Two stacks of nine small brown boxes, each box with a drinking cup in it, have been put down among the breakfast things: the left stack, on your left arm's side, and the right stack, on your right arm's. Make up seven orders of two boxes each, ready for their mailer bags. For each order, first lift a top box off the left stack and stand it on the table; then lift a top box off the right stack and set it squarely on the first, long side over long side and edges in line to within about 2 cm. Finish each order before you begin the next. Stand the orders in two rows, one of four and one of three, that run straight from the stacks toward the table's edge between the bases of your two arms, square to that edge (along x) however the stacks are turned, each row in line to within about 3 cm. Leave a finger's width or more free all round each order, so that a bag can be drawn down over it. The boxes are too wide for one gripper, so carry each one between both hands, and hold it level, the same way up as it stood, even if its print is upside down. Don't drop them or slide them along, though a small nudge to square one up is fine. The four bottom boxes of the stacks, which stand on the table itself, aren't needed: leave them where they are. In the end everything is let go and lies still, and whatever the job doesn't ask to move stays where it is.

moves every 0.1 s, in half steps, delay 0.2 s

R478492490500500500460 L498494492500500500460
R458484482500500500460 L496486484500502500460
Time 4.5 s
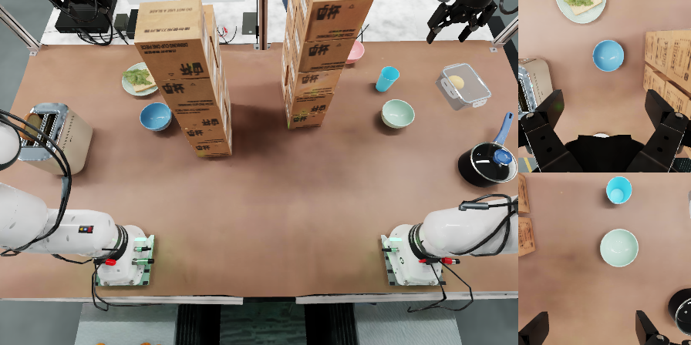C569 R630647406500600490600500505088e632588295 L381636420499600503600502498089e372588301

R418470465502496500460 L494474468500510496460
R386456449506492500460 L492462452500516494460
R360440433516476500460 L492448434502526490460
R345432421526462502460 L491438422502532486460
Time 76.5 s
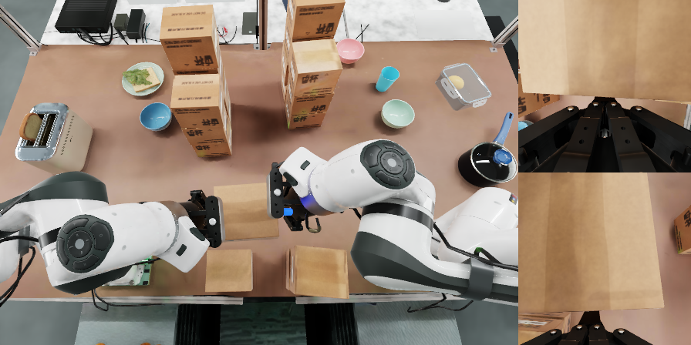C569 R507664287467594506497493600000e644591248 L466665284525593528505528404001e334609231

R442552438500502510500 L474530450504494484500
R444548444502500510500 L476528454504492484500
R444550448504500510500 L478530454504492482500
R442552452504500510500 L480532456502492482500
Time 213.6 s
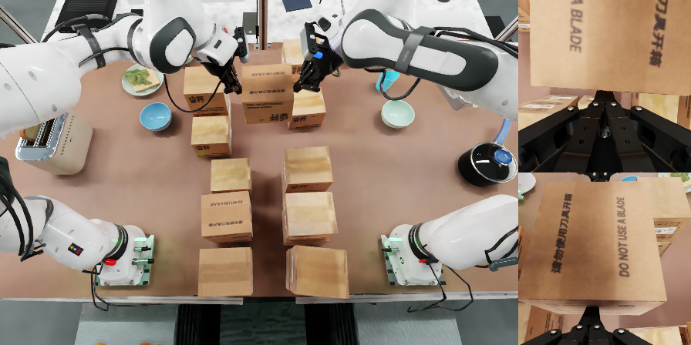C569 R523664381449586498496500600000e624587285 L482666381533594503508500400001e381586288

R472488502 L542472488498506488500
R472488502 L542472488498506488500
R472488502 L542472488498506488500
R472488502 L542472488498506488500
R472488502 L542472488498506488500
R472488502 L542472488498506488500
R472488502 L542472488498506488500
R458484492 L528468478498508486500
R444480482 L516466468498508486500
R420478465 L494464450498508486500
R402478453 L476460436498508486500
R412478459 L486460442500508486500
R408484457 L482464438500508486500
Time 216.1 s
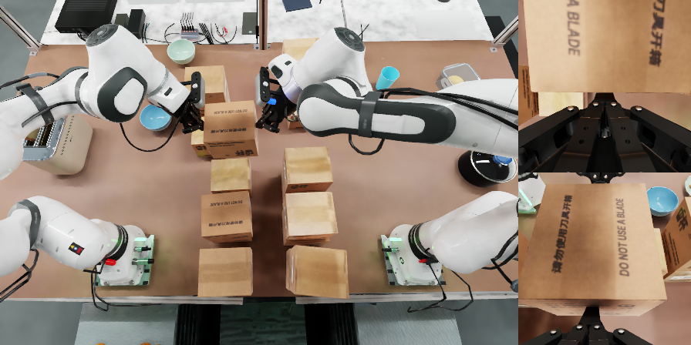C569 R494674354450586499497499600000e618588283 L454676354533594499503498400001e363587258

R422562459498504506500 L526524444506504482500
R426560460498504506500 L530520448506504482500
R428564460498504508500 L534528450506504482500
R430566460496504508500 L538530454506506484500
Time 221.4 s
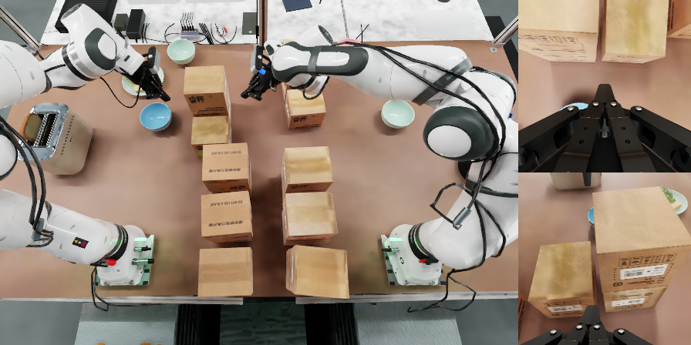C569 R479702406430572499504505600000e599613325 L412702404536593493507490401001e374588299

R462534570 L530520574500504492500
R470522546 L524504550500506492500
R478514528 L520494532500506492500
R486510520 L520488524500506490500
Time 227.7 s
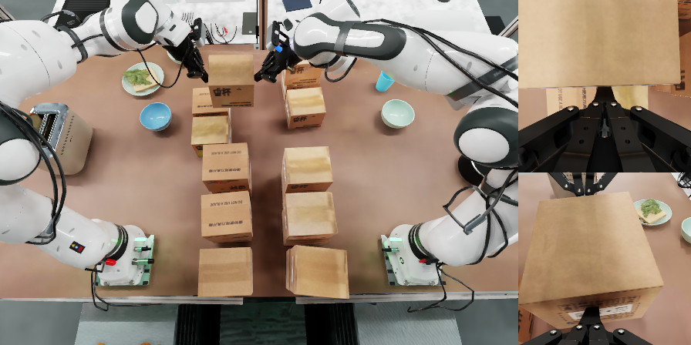C569 R493681406431572501506505600000e608601316 L454679404539592491502489401001e382590302

R488468470500492510500 L558484498
R484466472500494510500 L554484500
R480468474500494510500 L552486502
R478468474500494510500 L550486504506498502500
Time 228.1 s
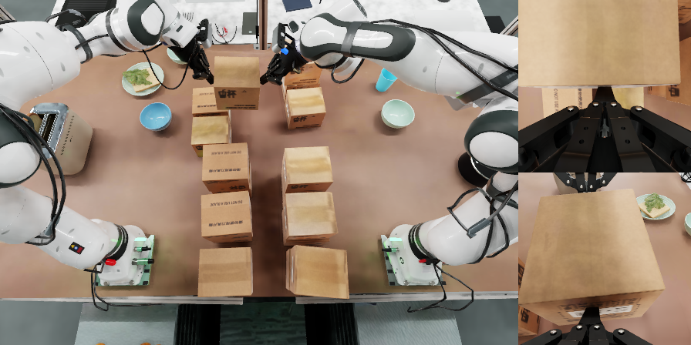C569 R497681403432573500505506600000e610599313 L458678402538592490501489401001e382590302

R476468476500492510500 L550488504506498502500
R476466478500492510500 L550488506506498500500
R470466482500492512500 L546488506
R466466484500494512500 L542490508
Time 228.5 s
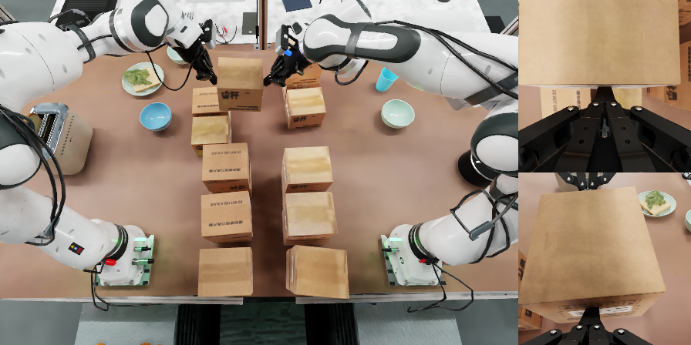C569 R500681402433574500505505600000e612597311 L461678401538592490501489401001e383590302

R462466486500494512500 L538490510
R460468488500494512500 L536490510
R458466488500494512500 L536490510
R458466488500494512500 L536490510
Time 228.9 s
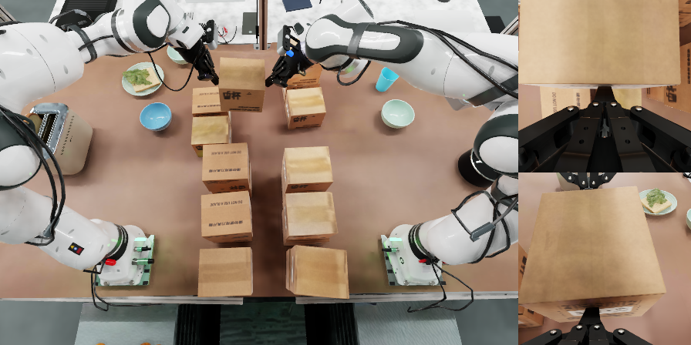C569 R501681401433574499505506600000e612596309 L462678400538592491500490401001e383590301

R458466488500494512500 L536490510
R458466488500494512500 L536490510
R458466488500494512500 L536490510
R458466488500494512500 L536490510
R458466488500494512500 L536490510
R458466488500494512500 L536490510
R474466480500492510500 L552490502
R490464472500492510500 L570490494
R516464458502490506500 L596492479
R532464448502490504500 L614494469504496502500
R526462448502490506500 L608496471504496502500
R528466446502490506500 L612504471
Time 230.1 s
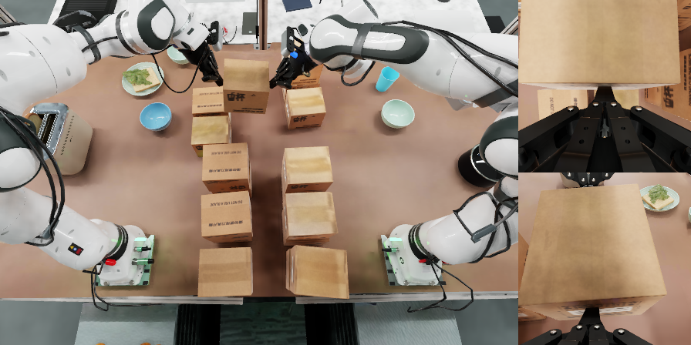C569 R506681399434576498504506600000e614595307 L467678398538592491501490401001e384590301

R530468446502490506500 L614510473
R532474444502490504500 L618516473
R534478444502490504500 L622528473
R534480444502490504500 L624536475
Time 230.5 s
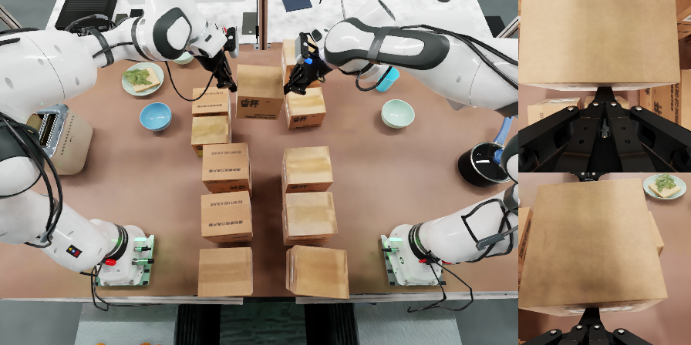C569 R517682392438578497502506600000e618591299 L478677391537592491501490401001e386590300

R534482446502490506500 L626542477
R508476460502492508500 L602534489
R506480462502492508500 L602536491
R508484462502492510500 L606538489
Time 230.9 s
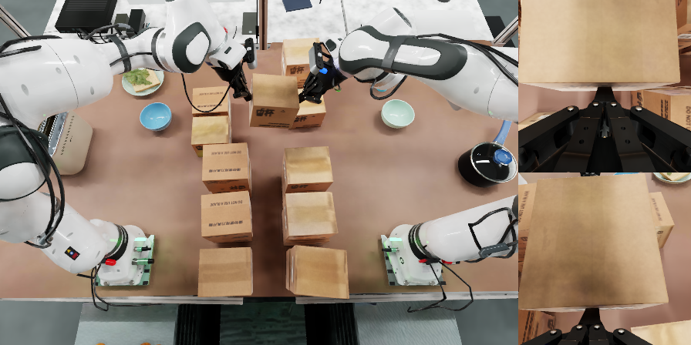C569 R529685385441581496501506600000e621588291 L490681384537593491501490400001e389591300

R516490458502490510500 L616542485504496500500
R522500462504490510500 L624552485504496498500
R524508466504492510500 L626562489504496498500
R520512470504492510500 L624566493504496498500
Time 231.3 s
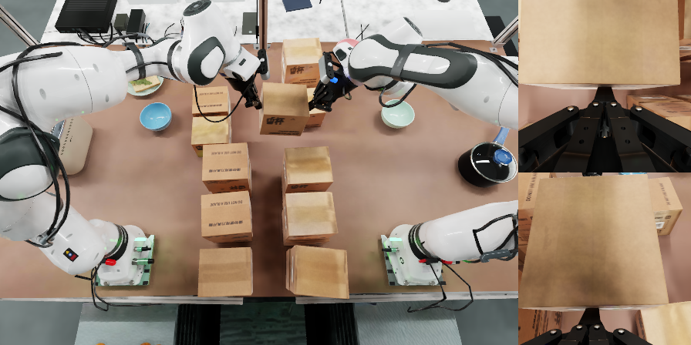C569 R538690380444582495499506600000e624587286 L498686379536593492502490400001e393592302

R508524484504494512500 L614574503504496498500
R496536498506494512500 L604580511504496496500
R488546508506494512500 L598584515504496496500
R474530512504494512500 L584568519504496496500
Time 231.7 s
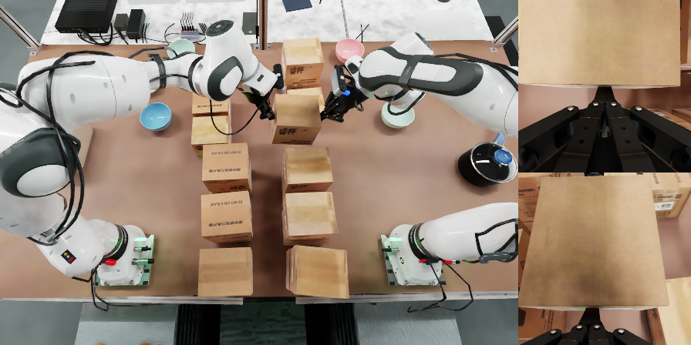C569 R548698375445583494498506600000e625586283 L509695375536593492502491400001e399595305

R464540516504494512500 L578572517
R456552520502494512500 L572578518502498494500
R454566522502494512500 L570588516502498494500
R448548522502494512500 L566568514502500494500
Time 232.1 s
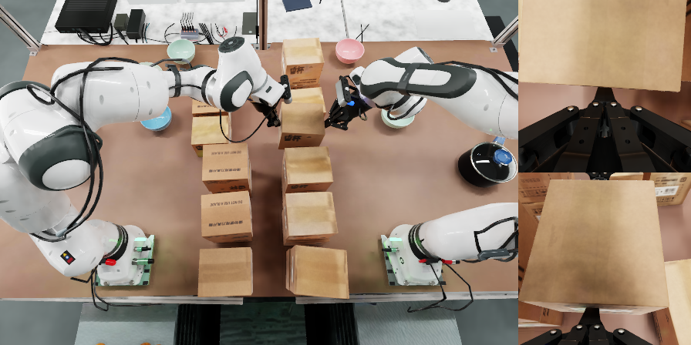C569 R553707374445583495498505600000e625587285 L514706375536593492503491400001e405600309

R444554520502494512500 L562574510502500494500
R438558516502494512500 L560578506502502492500
R434564514502494512500 L558582504504504492500
R430564508502494512500 L556584496502502490500
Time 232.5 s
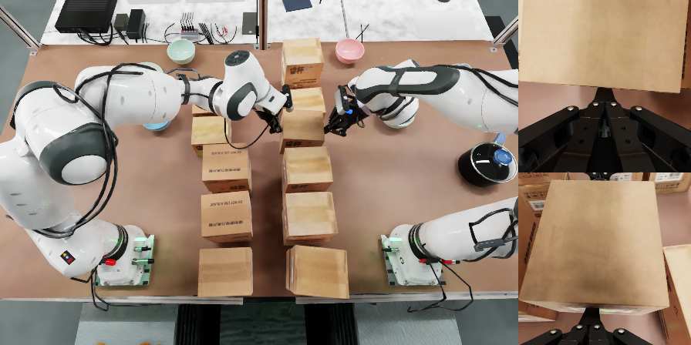C569 R555718374445583494498506600000e623588292 L515717375535593492504490401001e408604312

R426558506502494512500 L552576492502502490500
R424546505502494512500 L550564490502500490500
R424526507504494512500 L548546492502500490500
R422516511504494512500 L548536494500500490500
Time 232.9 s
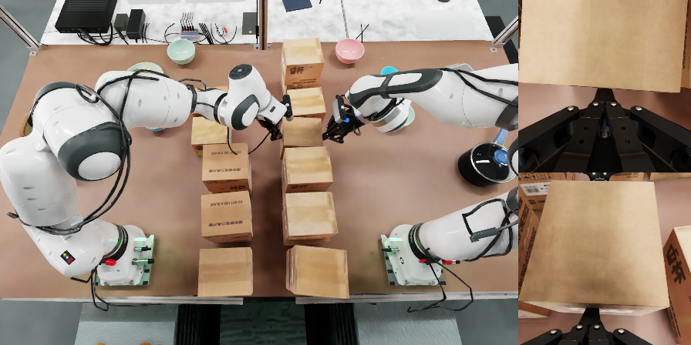C569 R556729373445583494498506600000e621591300 L516728374535593493503491400001e412608316

R422510513504494512500 L548528496500500490500
R422506515504494512500 L548526498500500490500
R422502515502494512500 L550522500502500490500
R422502517502494514500 L550522500502500490500
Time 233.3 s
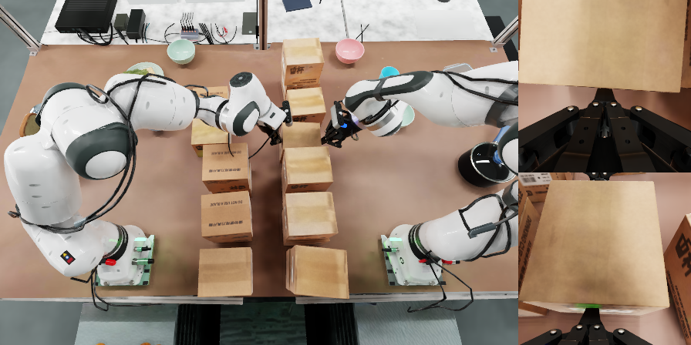C569 R556735372445583494498506600000e620592304 L516734372535593492503491400001e413610317

R420504519502494514500 L550524502502500490500
R418506521504494514500 L548524502502500490500
R418506521504494514500 L548524502502500490500
R418500523502494514500 L550520502502500490500
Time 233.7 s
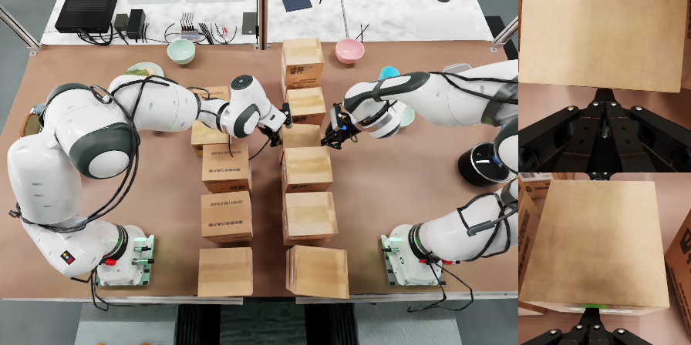C569 R556737371445583494498506600000e619593305 L516736372535593492502491400001e414611317

R418498523502494512500 L550514502500500490500
R418496523502494512500 L552510502500500490500
R418496523502494512500 L552508502500500490500
R420496523502494512500 L552508502500500490500
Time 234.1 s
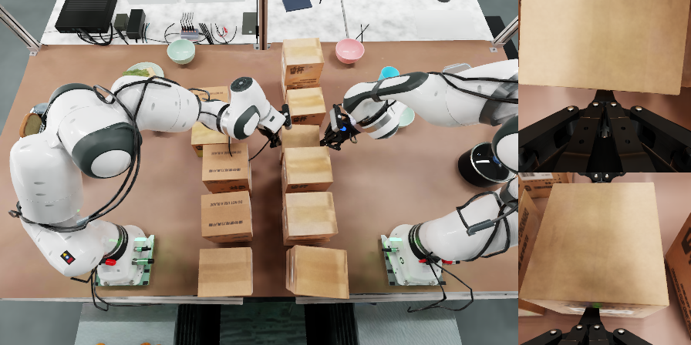C569 R556738371444583495498505600000e619593306 L516738372535593492502491400001e414612318

R420496523502494512500 L552508502500500490500
R420496523502494512500 L552508502500500490500
R420496523502494512500 L552508502500500490500
R420496523502494512500 L552508502500500490500
R420496523502494512500 L552508502500500490500
R420496523502494512500 L552508502500500490500
R420496523502494512500 L552508502500500490500
R444502522502496508500 L530512504500500494500
R466508524504498504500 L506516506498500498500
R486498524504498504500 L486506506
R506488522504498504500 L468494506
R510458520502496506500 L464466502
R512428516502496506500 L464438498
R510390532502496506500 L474406508
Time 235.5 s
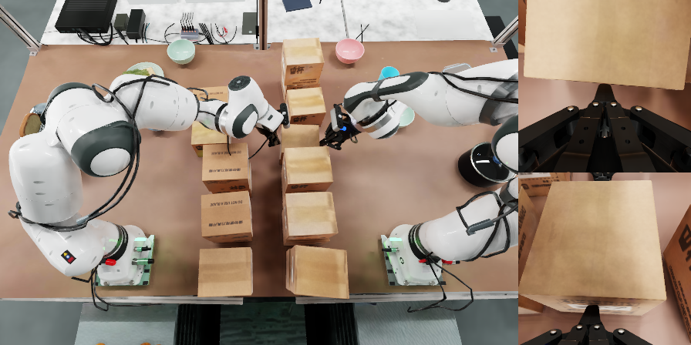C569 R557738372445583495499505600000e619593305 L514738374535593492503491400001e413611318

R508362548 L482386520
R513352584504498504500 L486382558502500496500
R519354614504496502500 L489390594506496492500
R521372648 L491412630510494486500
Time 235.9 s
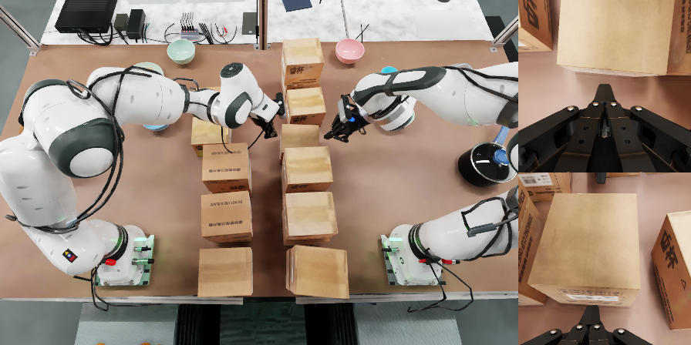C569 R562727376445583495498505600000e623590300 L511724377537593493503491400001e408605316

R521392670502494500500 L493432648512494482500
R517420686502494500500 L497454658514494478500
R511444698502494498500 L505468664516494474500
R497476710500492498500 L517488672518492472500
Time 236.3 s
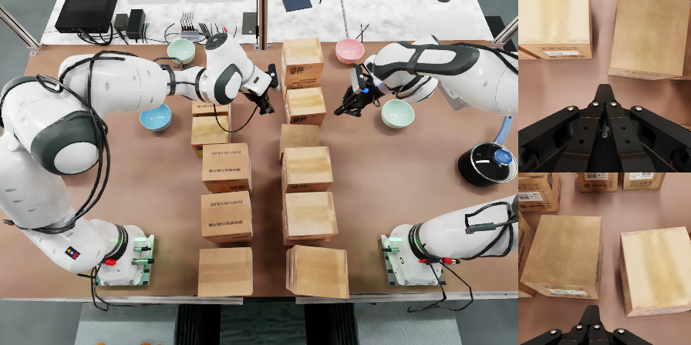C569 R569708392446584497498502600000e626589296 L507708395544590501507498400001e402603316

R485498716500492496500 L527502680520492470500
R473514722500492498500 L535520684518492468500
R465524724500492498500 L539530686518492468500
R459534708498494498500 L543544676514492472500
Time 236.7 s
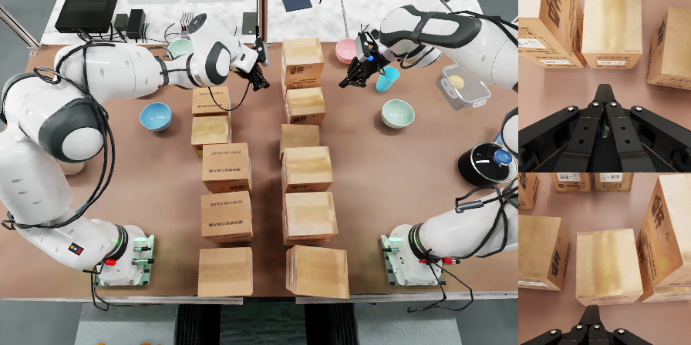C569 R572701417449586498496499600000e626595310 L504701418554583512511507401001e400606323

R455540694 L545552666512494476500
R455544656 L547554634510496480500
R455542624 L547550608508496484500
R463530584 L540540572506498488500
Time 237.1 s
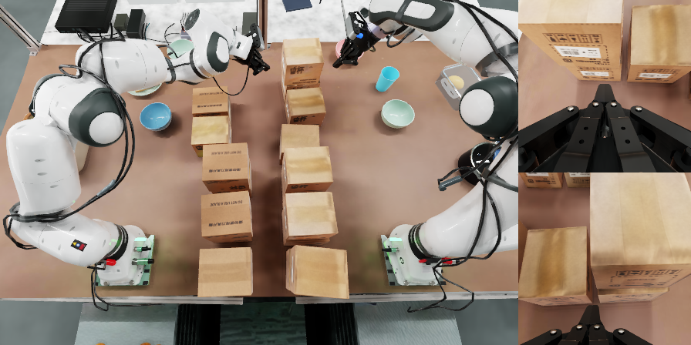C569 R570704442450587498495500600000e624609330 L506704440562576520516512402001e402618335

R468516554 L532528546504500490500
R474506536 L526520528504500494500
R478500524 L520516518
R480500520 L518516514
